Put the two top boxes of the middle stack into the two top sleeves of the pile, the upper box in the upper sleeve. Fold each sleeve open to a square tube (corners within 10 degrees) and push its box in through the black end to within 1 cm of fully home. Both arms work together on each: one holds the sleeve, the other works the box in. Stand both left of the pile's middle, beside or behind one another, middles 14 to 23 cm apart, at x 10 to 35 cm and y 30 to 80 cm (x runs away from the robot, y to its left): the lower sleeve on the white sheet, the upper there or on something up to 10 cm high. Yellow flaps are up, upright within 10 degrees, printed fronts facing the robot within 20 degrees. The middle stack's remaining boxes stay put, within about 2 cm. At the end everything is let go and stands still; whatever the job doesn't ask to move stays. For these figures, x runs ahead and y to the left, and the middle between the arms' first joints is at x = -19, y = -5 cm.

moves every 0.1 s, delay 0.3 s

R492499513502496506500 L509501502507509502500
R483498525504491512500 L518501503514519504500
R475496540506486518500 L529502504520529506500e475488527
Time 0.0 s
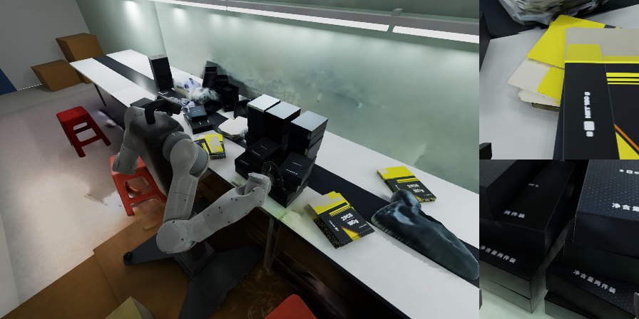C543 R533677412529560575593500464079e448665337 L393708550575559531539500408080e345690455

R471495548507483522500 L534503506524535507500e469483537
R469493552507482523500e553486499 L535507504525538508500
R470492552507482523500e554483503 L536506505526538508500
R468496551506481522500 L537504506526537508500e484479554
R467496551505481521500 L537503506526537508500e484472558
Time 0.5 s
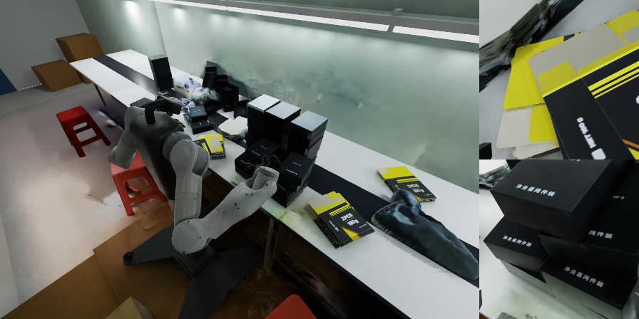C543 R521676429495555583594531485079e461663337 L405708553580558516494534406080e337686467

R466496551504481516500 L535506504526538509500
R466498550503481510500e564457521 L535506506526538508500
R464502548500481503500e568435528 L536503507526538508500
R459513544494480498500 L535502508527538508500e518476554
R456516540492479488500 L531501507523535506500e520479545
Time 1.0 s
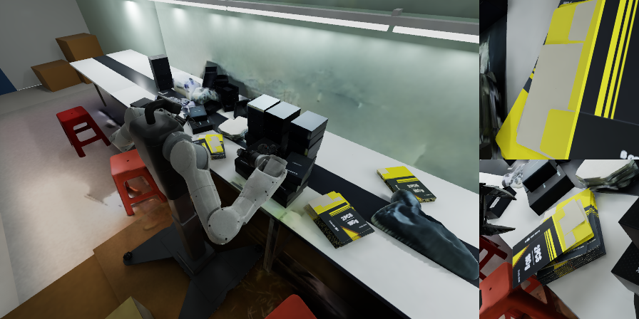C543 R503674455451535580575564519079e488654344 L423710555573568493436564458080e333677493

R456520537491479479500 L524503505520531507500
R453524530489480474500 L517502504514524505500
R455527523489482473500 L512499503510518503500e499436538
R459524519491484473500 L498505505508515506500
R461523519491485472500 L498505502507514506500
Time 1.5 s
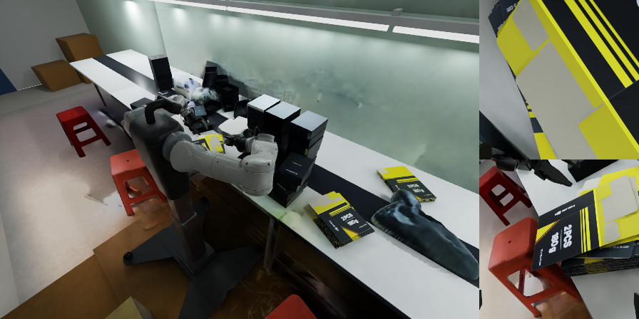C543 R484679478436549559576554537079e514617368 L438712558557581483425559529080e342667516

R458525519491485472500 L499503503506514505500
R455528520492485472500 L499501504506515504500e516455519
R451533519493487475500 L494501505506517505500e521450518
R448536519494489478500 L490502505506519507500e526444518
R448539518497494485500e468510580 L481503505505524510500e535436518
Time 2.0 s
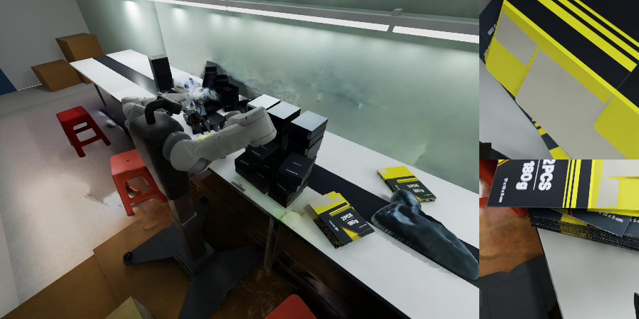C543 R466690491459583538584519550079e514597403 L441714557548585479432551552080e345644529

R448541517500497490500e470523570 L471503505504527512500e541435516
R448544513502502499500 L449505506500531517500e548434514
R447544512505505505500 L430506505495533521500e550444510
R454540508505506507500 L419506504491530523500e551456507
R460535505504505507500 L416506499488528524500e554469506
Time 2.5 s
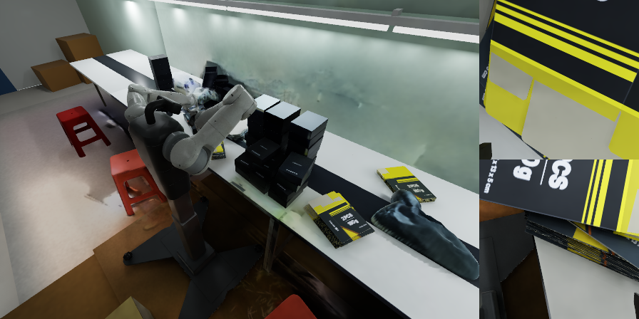C543 R443707502482593533583496556079e500597441 L441717553536588469447547570080e356629535

R470527503503504505500 L426505497488523522500e550479504
R477521502502503504500 L440503498490518518500e543489502
R487511501e487504510 L471503502496508509500
R496504499e491496505 L491503501500502503500
hold
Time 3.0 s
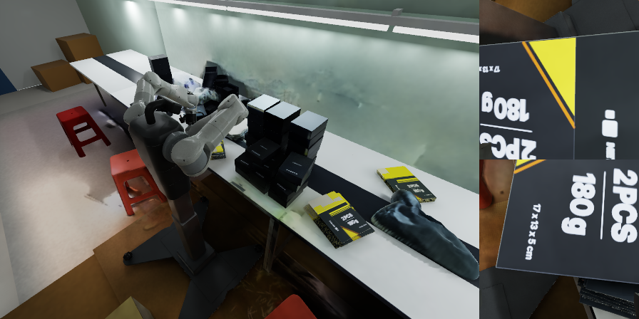C543 R425722508477587544588499547079e493613456 L413720551494585448467547582080e375615539

hold
hold
hold
R501503502500500500460 L500503499502498498500
R501506503500500500460 L500505498504497495500
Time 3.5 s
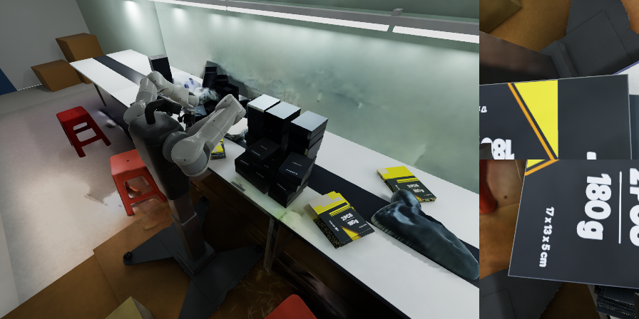C543 R423724508476586544589500547079e490614459 L409720551488584447468547582080e379615539

R502509505500500500460 L501507495506495491500
R502511506500500500460e490500506 L503508495508494489500e466493493
R502513506500500500465e488500507 L504509494508494488500e466494491
R502512506500499499483 L501509495509495489500
R501511505 L501509494506496492500
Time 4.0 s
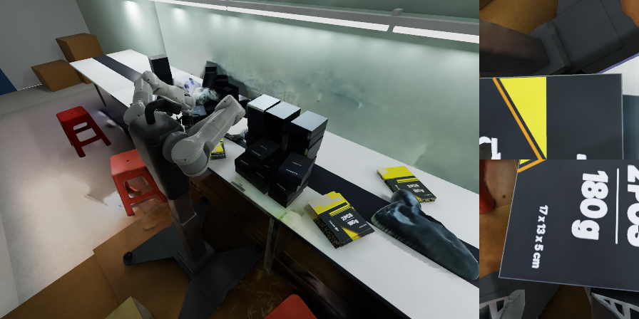C543 R424727509476586544589500546026e490615459 L408724551497589454467543584080e370614538

R500510503 L503508494503497494500
R499508501 L503507497502499497500
R499506501 L502506498e508496502
R499504501e494499503 L502503499e511494503
R499502501e494497502 L498502500
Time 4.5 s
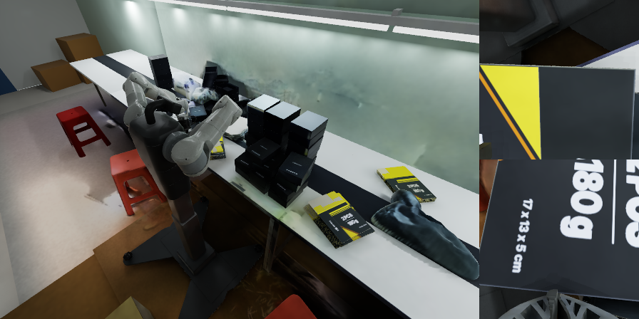C543 R425732511477587544588500547000e486616462 L409728549513593465466537587080e357615534

hold
hold
hold
hold
R499499504 L502500498
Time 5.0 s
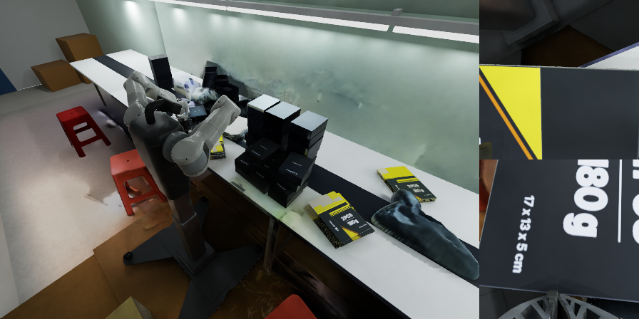C543 R424733511477587544588500547000e485617463 L409730549513593465467537587080e359614534

R497499507 L503499495
R496500508 L504499492
R496500507 L503499491
R496496506 L503499491
R497491506 L503499492e507494501
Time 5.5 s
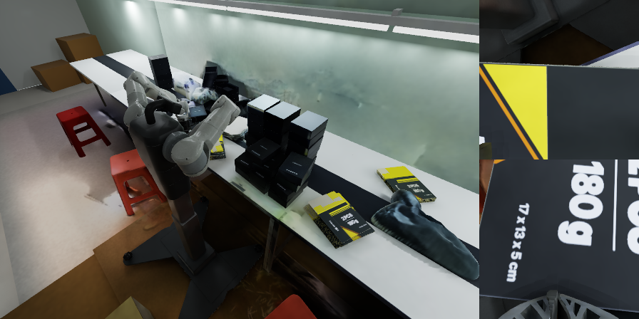C543 R424733513477587544588500547000e484617463 L410730548513593466467536587080e359613534

R497486507 L502499492497499499500e509494501
R497484508 L502499493
R503489515500501500500 L502498498497495499500
R509495521498501498500 L503497503497491499500
R515496526497501497500 L503498505498487499500
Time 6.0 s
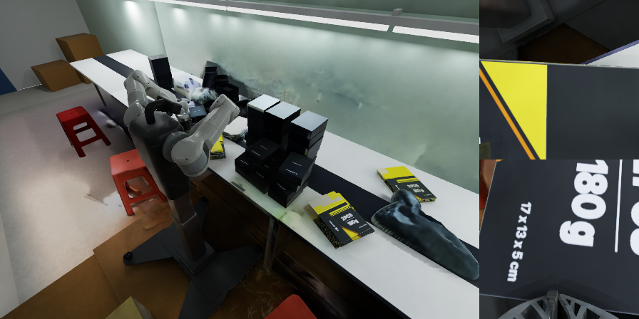C543 R423732513477588542588500547000e483616463 L410730548513594467466535587082e360612534

R516496524496500497500 L504499506499486499500
R517497522495500497500 L503499507499485499500e497499498
R518498524495501497500 L503499508499485499500e499497499
R517497526495494496500 L502500508498484499500
R517498527494487496500 L502500508496483497500
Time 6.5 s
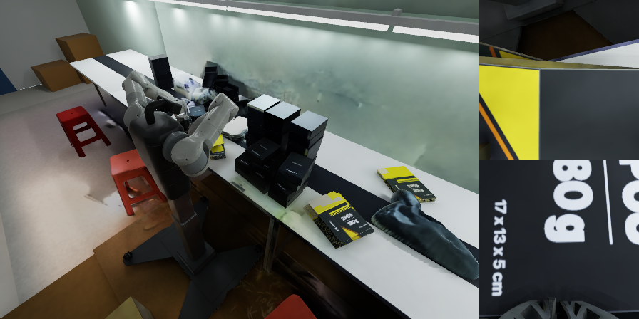C543 R429730521481592535588500547000e482614463 L411729551520593469450537578082e357613534

R509495518496492497500e496507504 L499500505494490495500
R502493509e501504501 L497500503494498494500
R494494501498500499500 L498500501491500491500e508509506
R497495502496500498500 L500499501488499487500e512514508
R496496503 L497502502493500493500
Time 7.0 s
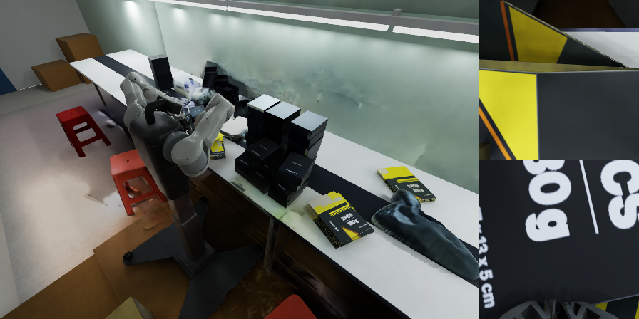C543 R437729531484596525583499556000e478616465 L411729555532590469436545562082e355615533

R498499502 L496504502
hold
hold
hold
hold
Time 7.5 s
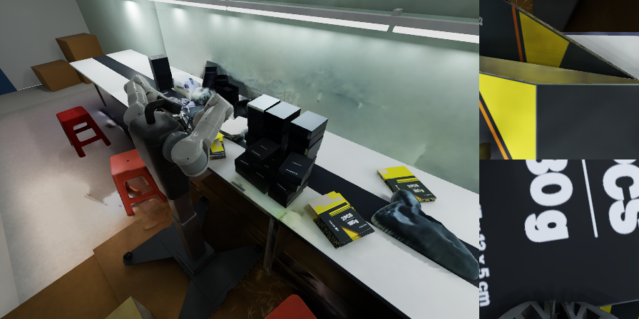C543 R436727532485597522583500556000e477616466 L410729555542581459442559556081e358619535

hold
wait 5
R498500498499501499500 L500501499496501496500
R496500496499503498500 L500501499491503492500
R496500498 L499506498492502494500
R498500498 L500509497494501496500
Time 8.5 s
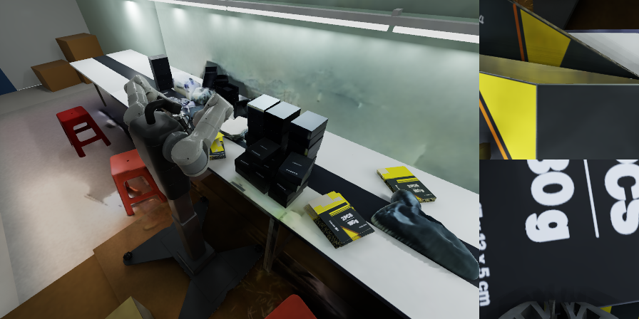C543 R436727531486597521583500556000e476616466 L411729555544580458443561556081e358619535

R500499500500500500500e507504499 L500494497499500500500
R499499501501500501500e508505498 L499479499504500504500
R499499502506500504500 L505468496506500505500
R500498502509500506500 L510466492508500506500
R503498498512500508500 L516466486511500509500
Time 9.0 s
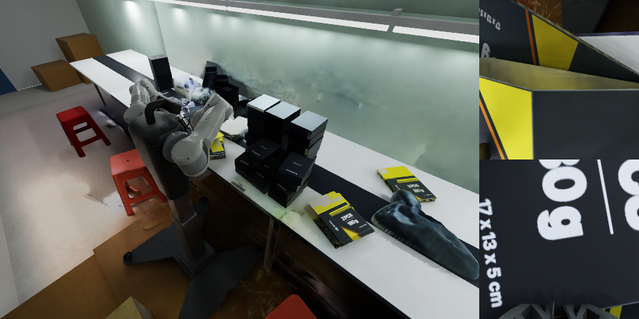C543 R434727531487597521584500554000e477616466 L411728554547573451449568552081e361623537

R506499498515500510500 L520467482512500511500
R508503493513501509500 L521471478508501507500e510457487
R511507491510501507500 L518477480505501504500e521459490
R509509491508501506500e511500493 L509484484498501499500
R509509491507501505500e506498496 L509485486491501492500
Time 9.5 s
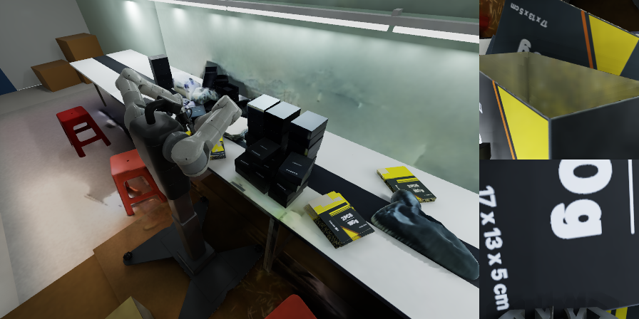C543 R433726532474588540584499555000e487617462 L417713549535587465439549562081e352607529

R506505494504500502500 L503493494494499495500e501500501
R503501497 Le507495500
R502500500 L498501499
L499502498
hold
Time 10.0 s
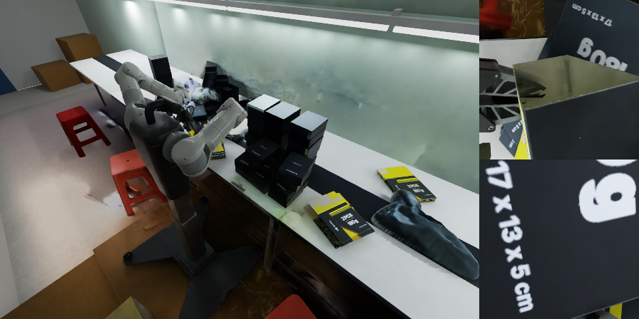C543 R436729529467580551584500554000e492618458 L423706544538584461442554560081e355599527

hold
hold
hold
hold
hold
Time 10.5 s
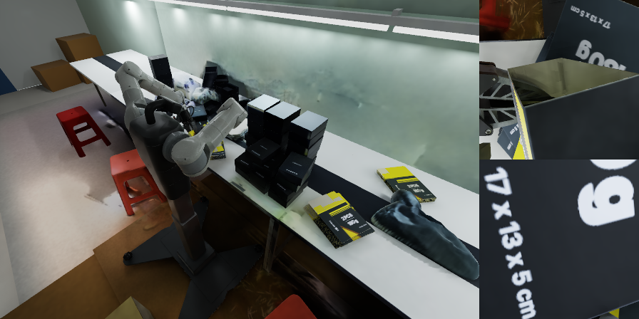C543 R437729529468580551584500554000e492618458 L423706543538584461441554560081e356599527

R500500500500500500540 L499501501492496495474
R500500500500500500540 L498503502485492490474
R500500500500500500540 L495506505484490490485e500522510
R500500500500500500540e491492504 L496505504485491491500e507518510
R511497489501499500536e498484497 L498503497500495499500
R522493478501498498521 L502501490514499505500
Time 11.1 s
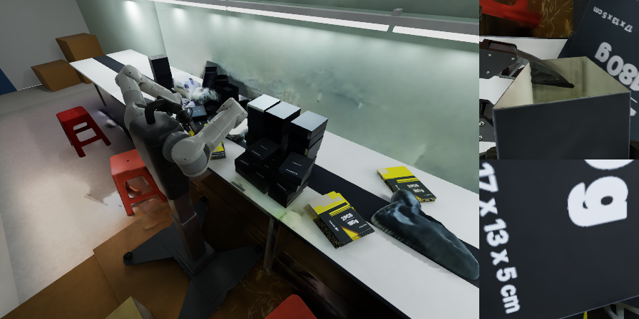C543 R437729529468580551584500554036e493617458 L423706543548574453443568547057e354603529

R540482464513498492507 L517488480521502516500
R550471457527497485500 L526484476524501527500e556427471
R549469448530496483500 L531487472526503532500e585429465
R546467451532495482500e513493484 L531494468525503533500
R545469450530496480500e519510487 L523509473518504525500
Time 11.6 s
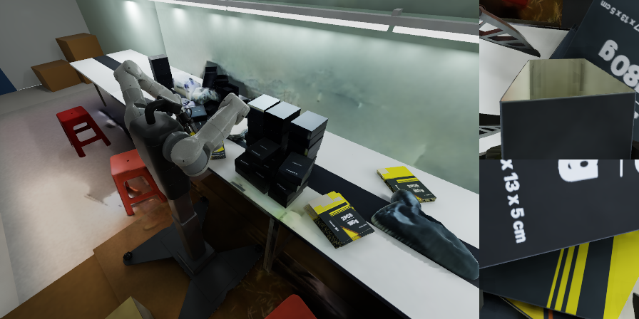C543 R448724519472573562582484556078e495610454 L426706540542585467432553551057e360594525

R548469446531498479500 L517521480513504517500
R549472440527502474500 L507519490506502508500
R500500500500500500500 L500500500500500500500
R500500500500500500500 L500500500500500500500
R506480503510498493500 L498499512504494500500
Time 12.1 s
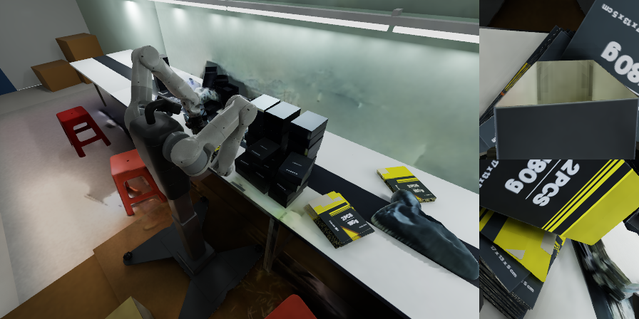C543 R472706496487534593559427534078e502609447 L437705531506600496421507561057e392574512

R509501489501501497500 L502503500
R501502499
R502502499
R503502499
R503502499
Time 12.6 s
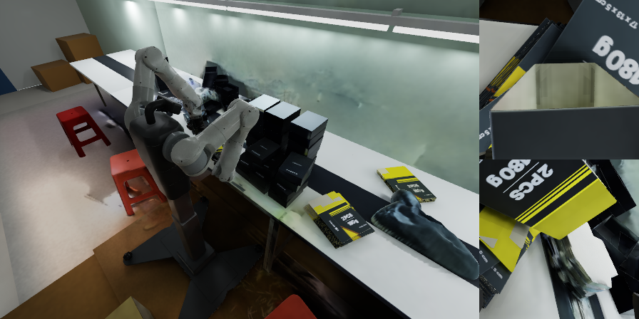C543 R474703493489528595555422530078e504612446 L437706531504600499420504560058e396575511

R502502500
hold
hold
hold
hold
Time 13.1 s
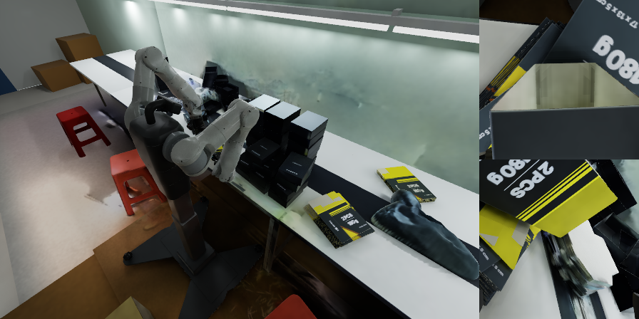C543 R475704493490529595555422530078e505612445 L437706531504600499420504560058e396575511

R507498490502502496500 L501501500501500503500
R514497480504503492500 L501503499501500505500
R521495469506505488500e545521442 L502505499501501504500
R531491463509508486500e551525419 L500506500
R541489462510511485500 L500507501
R542487464511511483500 L500507501
R545489470509512481500e515514425 L500506501500500500507
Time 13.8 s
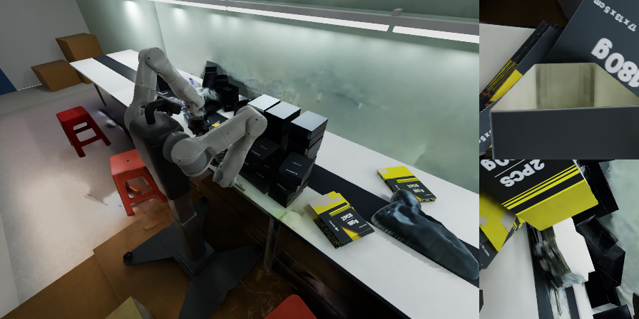C543 R480701485495522597542412522078e513616434 L437707531500600500420500560058e400575510

R550493473506515482500e508511432 L500506501
R547495478504515484500 L499505500
R543496482502514486500 L499504500
R532498488501511489500e496506460 L499503500
R524498491501508492500e495507460
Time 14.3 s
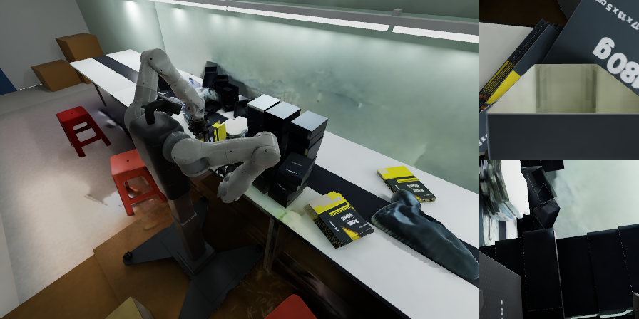C543 R500696470517506598514401504078e524624400 L437710531500600500420500560058e401577512

R516497493501505496500
R507499497
R501498500
hold
hold
